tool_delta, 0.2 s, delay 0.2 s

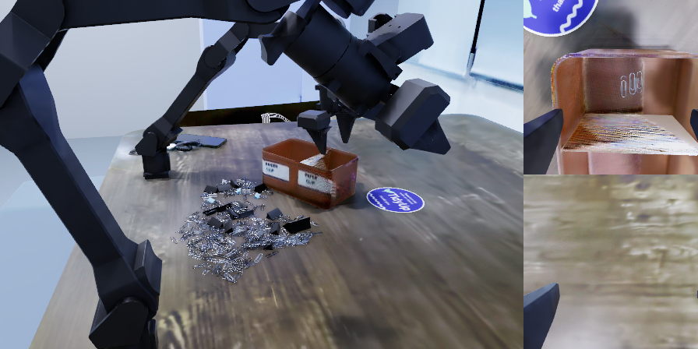R 181 144 455, 77 62 15, 19 1 -98, 86. L 163 302 871, 10 99 -2, -69 5 -72, 82. Camera 435, 0 40 92, 100 0 0

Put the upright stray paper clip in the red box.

R500500500500500500500 L502498475503507500504
